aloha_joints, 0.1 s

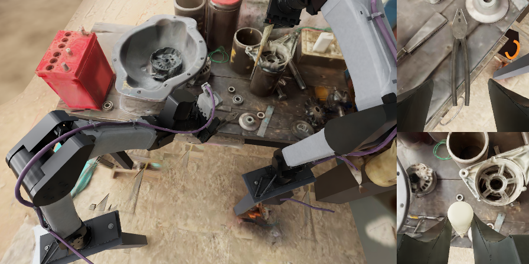R joints -2 79 99 -62 11 21, 337 -341 327, 72 -19 -67, -38 -91 -15, 22. L joints -62 113 63 19 12 6, 225 -146 61, 23 -83 -50, -96 -27 1, 69. Camera -115 0 702, 44 -14 -89, -29 -96 0
[-1.089, 1.966, 1.100, 0.324, 0.208, 0.108, 0.79, -0.039, 1.380, 1.722, -1.088, 0.192, 0.369, 0.26]

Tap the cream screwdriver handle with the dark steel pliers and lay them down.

[-1.079, 1.979, 1.117, 0.327, 0.218, 0.118, 0.80, -0.127, 1.320, 1.704, -0.982, 0.101, 0.187, 0.00]
